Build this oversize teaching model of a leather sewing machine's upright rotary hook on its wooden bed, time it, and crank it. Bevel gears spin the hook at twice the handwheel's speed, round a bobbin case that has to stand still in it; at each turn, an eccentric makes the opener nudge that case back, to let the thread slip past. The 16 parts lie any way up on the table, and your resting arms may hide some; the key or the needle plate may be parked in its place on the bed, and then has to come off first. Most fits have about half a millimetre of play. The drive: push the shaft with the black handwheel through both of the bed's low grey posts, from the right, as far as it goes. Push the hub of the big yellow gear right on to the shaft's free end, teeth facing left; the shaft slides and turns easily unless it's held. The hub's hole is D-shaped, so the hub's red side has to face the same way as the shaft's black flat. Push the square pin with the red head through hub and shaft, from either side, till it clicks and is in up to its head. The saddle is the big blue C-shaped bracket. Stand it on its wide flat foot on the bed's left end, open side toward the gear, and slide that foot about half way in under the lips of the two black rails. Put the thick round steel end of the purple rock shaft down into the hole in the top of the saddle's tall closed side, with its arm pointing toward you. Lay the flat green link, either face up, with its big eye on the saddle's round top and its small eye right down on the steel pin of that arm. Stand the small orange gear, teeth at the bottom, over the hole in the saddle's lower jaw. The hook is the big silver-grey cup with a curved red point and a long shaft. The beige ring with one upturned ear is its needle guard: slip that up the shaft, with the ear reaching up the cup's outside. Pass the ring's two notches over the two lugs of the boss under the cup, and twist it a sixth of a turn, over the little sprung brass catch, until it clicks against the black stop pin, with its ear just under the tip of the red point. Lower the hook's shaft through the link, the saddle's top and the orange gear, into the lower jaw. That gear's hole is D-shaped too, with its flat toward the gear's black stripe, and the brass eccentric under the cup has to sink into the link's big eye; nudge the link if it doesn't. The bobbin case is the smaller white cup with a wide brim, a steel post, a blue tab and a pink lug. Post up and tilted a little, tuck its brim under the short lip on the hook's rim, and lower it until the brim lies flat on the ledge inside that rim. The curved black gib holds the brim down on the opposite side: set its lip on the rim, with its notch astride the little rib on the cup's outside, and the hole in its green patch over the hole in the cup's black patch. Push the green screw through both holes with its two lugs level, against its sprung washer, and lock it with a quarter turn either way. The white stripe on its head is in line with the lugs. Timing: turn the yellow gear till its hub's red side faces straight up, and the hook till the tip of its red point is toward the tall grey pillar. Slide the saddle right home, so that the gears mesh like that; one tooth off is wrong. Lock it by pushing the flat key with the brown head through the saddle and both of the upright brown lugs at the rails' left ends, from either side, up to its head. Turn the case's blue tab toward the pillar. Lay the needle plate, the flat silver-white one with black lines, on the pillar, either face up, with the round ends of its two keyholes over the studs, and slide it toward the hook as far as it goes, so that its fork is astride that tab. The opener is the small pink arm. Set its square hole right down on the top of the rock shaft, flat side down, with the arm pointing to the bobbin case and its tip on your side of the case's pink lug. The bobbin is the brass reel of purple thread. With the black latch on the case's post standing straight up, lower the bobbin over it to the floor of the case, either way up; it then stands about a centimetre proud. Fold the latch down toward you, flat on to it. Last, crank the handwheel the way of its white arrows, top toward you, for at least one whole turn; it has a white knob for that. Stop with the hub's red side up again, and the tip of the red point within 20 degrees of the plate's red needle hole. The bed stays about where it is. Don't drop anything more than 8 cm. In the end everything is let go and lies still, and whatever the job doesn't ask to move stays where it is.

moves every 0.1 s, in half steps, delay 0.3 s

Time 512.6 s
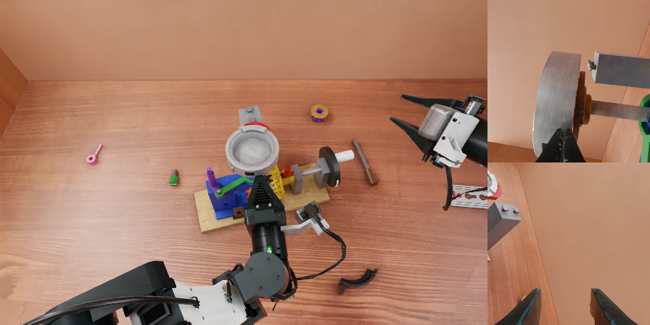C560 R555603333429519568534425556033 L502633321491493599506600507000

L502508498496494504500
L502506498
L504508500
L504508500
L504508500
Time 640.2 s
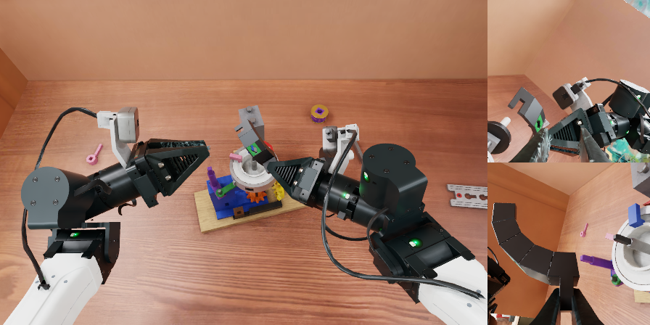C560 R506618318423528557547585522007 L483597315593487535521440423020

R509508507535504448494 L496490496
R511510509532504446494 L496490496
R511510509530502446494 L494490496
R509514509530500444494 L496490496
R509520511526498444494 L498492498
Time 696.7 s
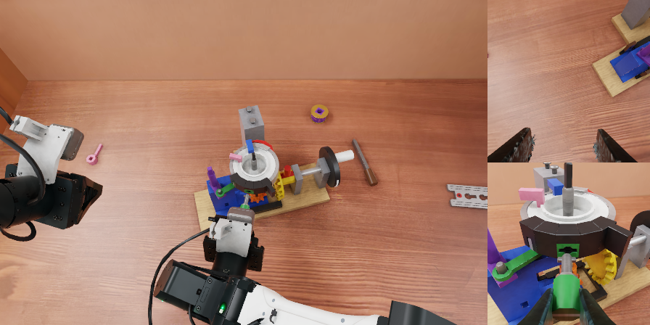C560 R493646310519528594598501480017 L433612309518582555596499471042

R504506500
R504506500
R504506500
R504506500
R504504500
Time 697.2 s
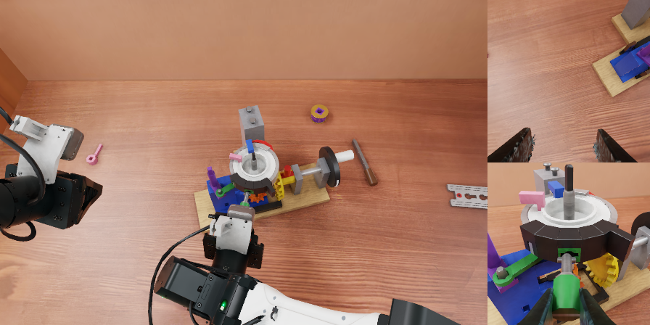C560 R492646310519528594598501480017 L433612309518582555596499471042

R504504500
R504506500
R504504500
R504504500
R504504500
R504504500
R504506500
R504504498
R504506498
R504506498
R504506498
R504506498
R504506498
R504506498
R504504498
R504504498
R504504498
R504504498
R504504498
R504504498
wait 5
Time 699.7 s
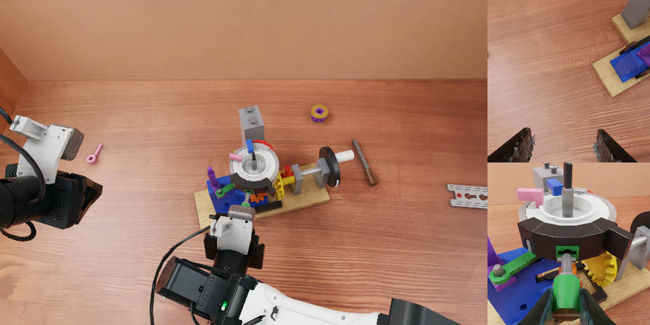C560 R493646310519528594598500480017 L433612309518582555596499471042

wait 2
R500500502
R500500506
R501500508
R503498510
R503500510
R503500510
R502500506
R502500504
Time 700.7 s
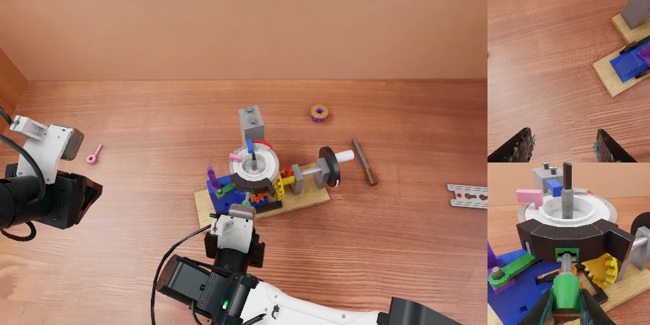C560 R493646311519528594598501480017 L433612309518582555596499471042

hold
hold
hold
hold
hold
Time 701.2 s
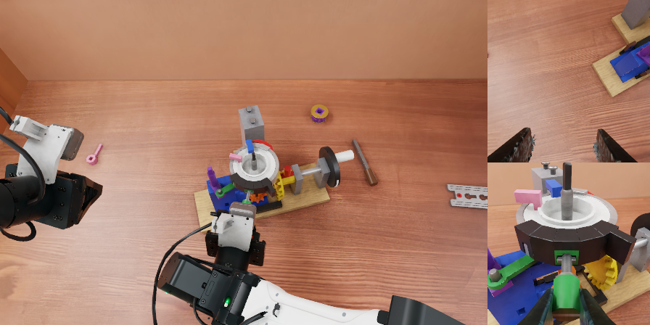C560 R493646312519528594598500480017 L433612309518582555596499471042

R500498504
R500498504
R500498504
R500498506
hold
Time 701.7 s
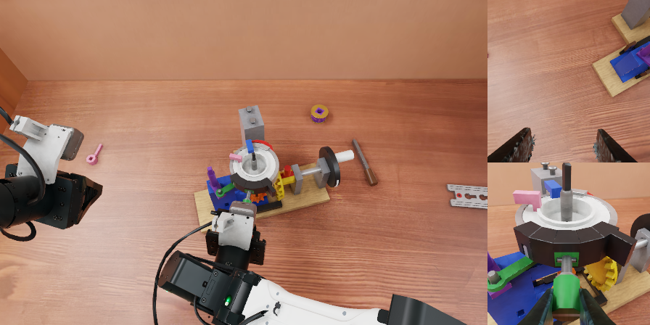C560 R494646312519528594598500480017 L433612309518582555596499471042

hold
hold
hold
R500498504
R505498510502502502490
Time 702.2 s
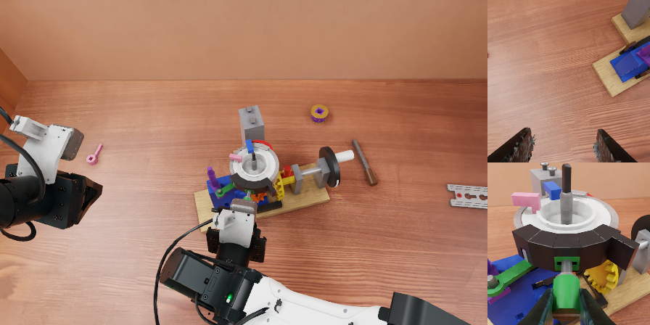C560 R494646313519528594598500480017 L433612309518582555596499471042

R507496514
R505496510
R505498510
R503498510
R505498512
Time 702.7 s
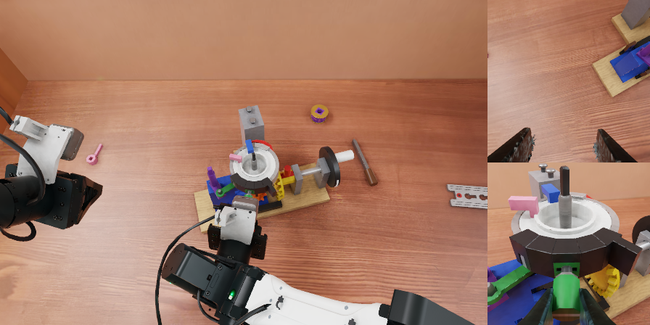C560 R495646315520528594598501479017 L433612309518582555596499471042

R503498512
R503498508
R504498506
R504498506
R504498504
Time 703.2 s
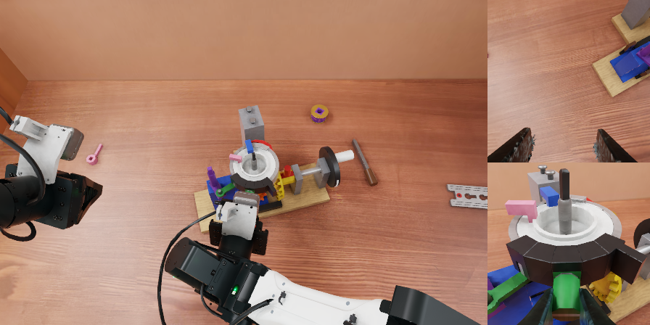C560 R495646317519528594598501480017 L433612309518582555596499471042

R504498504
R504498504
R504498504
R504498504
R504498504
R504498504
R504498504
R502498504
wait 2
R504498502502498500490
R506496502502492500490
R508498499502494504490
R508498499501494508490
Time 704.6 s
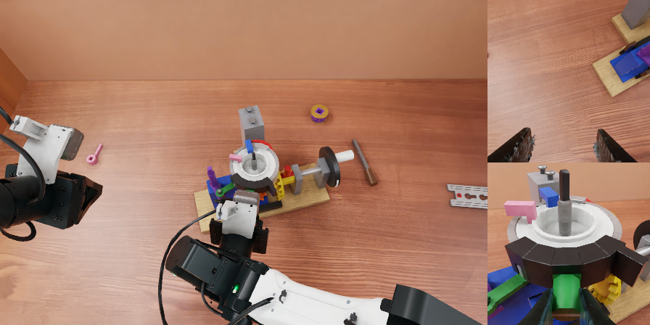C560 R495646317519527594598502480017 L433612309518582555596499471042

R506496502501498516490
R504496502501498520490
R504496502502500524490
R504498500502500526490
R504498500504500528490
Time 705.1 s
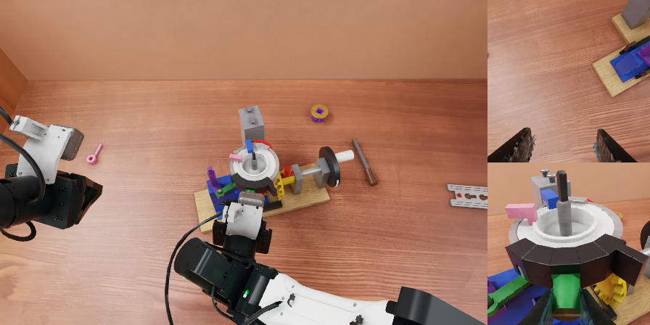C560 R495646317514526595598510483017 L433612309518582555596499471042

R504496502504500528490
R504498502502500528490
R504498502502500528490
R504498500504500532490
R504498500504502536490
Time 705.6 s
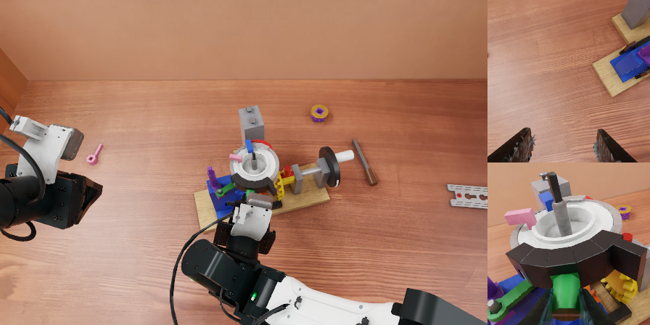C560 R495646317510526596596523484017 L433612309518582555596499471042

R504498500505500542490
R502498500505500546490
R502500498505500548490
R502500498505500550490
R502500498505500552490
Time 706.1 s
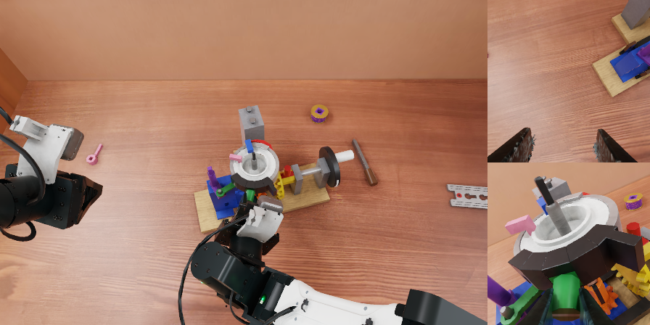C560 R495646317504523597588545485017 L433612309518582555596499471042

R502500498505500550490
R502500498505500550490
R502502498505500550490
R500502500505500550490
R500502500505502550490
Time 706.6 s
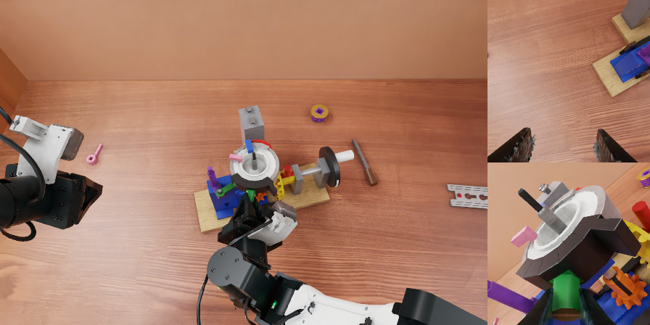C560 R495646317496518598569572489017 L433612309518582555596499471042

R500504502505502550490
R500504502505502550490
R500504502505502548490
R500506500505502548490
R500506500505502548490
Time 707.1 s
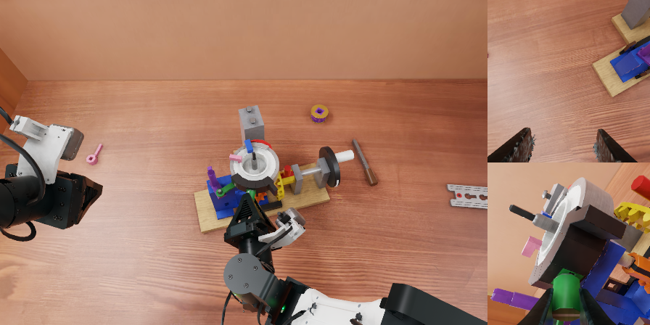C560 R495645317491511599542591494017 L433612309518582555596499471042

R500506500505502548490
R500506500505502548490
R500506500505502548490
R500506500502502534490
R502508500499500518490
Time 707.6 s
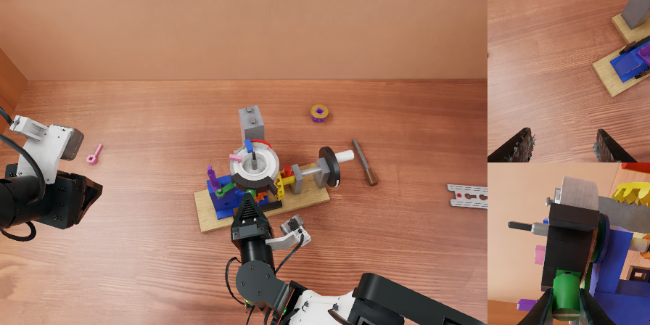C560 R495645317489502599511599499017 L433612309518582555596499471042

R502506500499500510490
R500506500
R500506500
R500506502
R500506502
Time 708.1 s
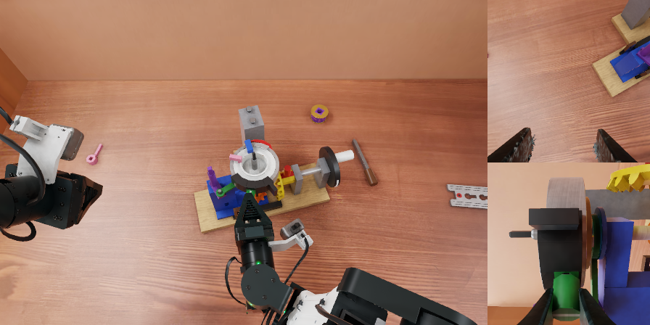C560 R496645317489499599497600500017 L433612309518582555596499471042

R500506500
R500506500
R500506500
R500506500
R500506500
R500506500
R500506502
R500506502
R500506500
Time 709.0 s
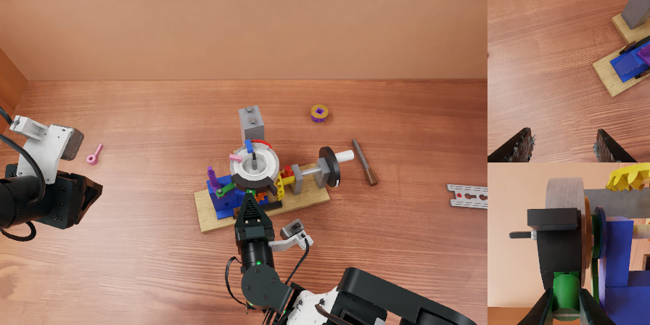C560 R496645317489499599495600500017 L433612309518582555596499471042

R500506500
R500506502
R500506500
R500506500
R500506500
R500506502
R500506500
R500506500
R500506500
R506504500500492498490
R510502499500484498490
R514500499500476498490
R516498499500472498490
R512498499500480498490
R506498500500488498490
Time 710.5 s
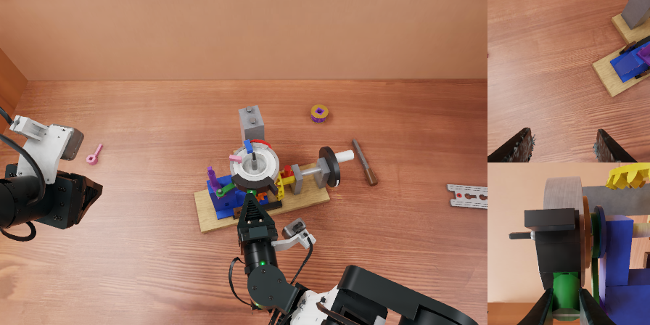C560 R496645317482498598494600500017 L433612309518582555596499471042

hold
hold
hold
hold
hold
